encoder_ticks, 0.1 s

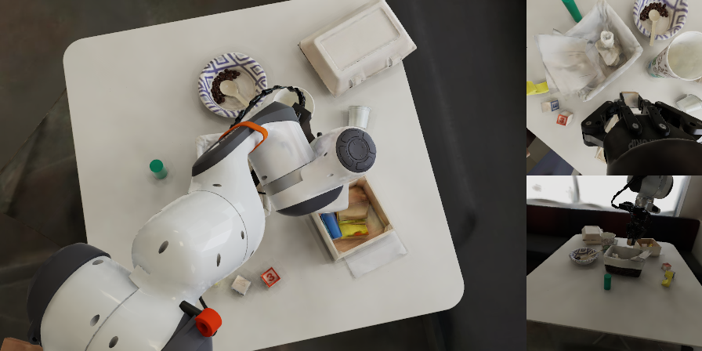R joints -10 27 -14 -114 31 136 65, 565 -200 95, 8 24 -97, 93 -38 -1, 31. Camera 249 -211 1311, 23 6 -97, 25 -97 0
1933,2360,1887,749,2404,3595,2789,31

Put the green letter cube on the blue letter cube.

1926,2301,1875,688,2395,3593,2749,16
